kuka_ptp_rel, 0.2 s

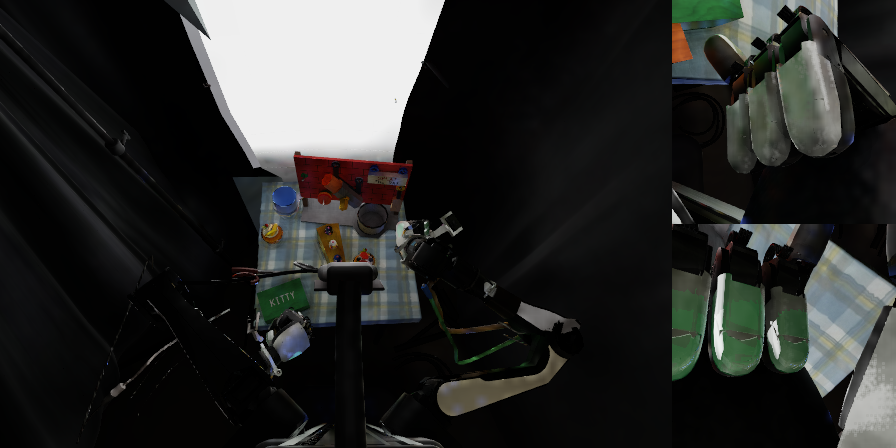R joints 11 -46 32 -22 -75 -100, 371 -257 203, -11 -64 -76, -63 -54 55, 31, tips 49 107 69, 59 57 80, 27 85 -5, 45 78 -12, 57 81 -32. L joints 99 -63 25 8 -80 164, 208 156 45, 43 1 -90, 31 -94 14, 40, tips 36 -107 74, 40 -43 81, 18 -76 6, 34 -76 -8, 48 -75 -21. Camera -30 3 1076, 47 2 -88, 1 -100 -1

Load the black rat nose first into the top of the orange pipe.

R: PTP_REL {A1 -2.45, A2 -6.52, A3 1.40, A4 -4.65, A5 0.85, A6 9.90}
R: GRIP(38.0)
L: PTP_REL {A1 0.84, A2 1.81, A3 -2.42, A4 0.41, A5 -0.55, A6 0.75}
L: GRIP(46.4)
